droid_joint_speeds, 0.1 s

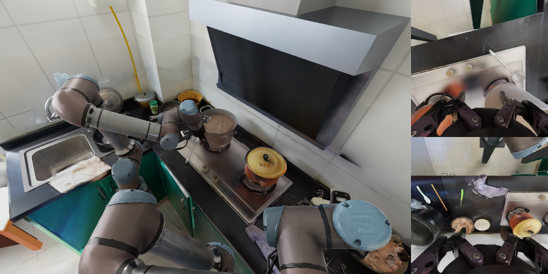R joints 44 -126 111 -95 -71 -42, 371 -421 405, 46 -1 -89, 1 100 0, 87. L joints 57 -104 128 -129 -82 -17, 445 259 192, 30 -3 -95, 25 97 5, 87. Camera -48 -361 999, 45 56 -69, 78 -63 0

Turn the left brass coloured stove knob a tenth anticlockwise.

[0.00, 0.00, 0.00, 0.00, 0.00, 0.00, 0.00, -0.30, 0.49, 0.37, -0.62, -0.02, -0.05, 0.00]
